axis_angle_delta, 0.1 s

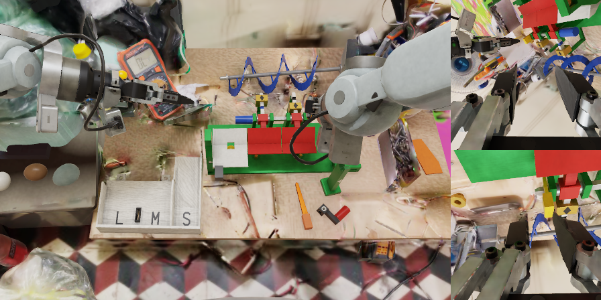R 542 -144 134, 48 -2 -87, 8 100 2, 22. L 504 130 231, 12 -87 -49, 50 48 -72, 35. Camera 103 46 844, 44 1 -90, 1 -100 -1

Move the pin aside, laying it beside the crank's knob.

right position: 0.3 -1.7 -0.7; rotation: 0.15 0.20 -0.97 9.9; gripper: 2.4
left position: 0.0 0.0 0.0; rotation: -0.90 -0.28 0.34 0.1; gripper: 3.6
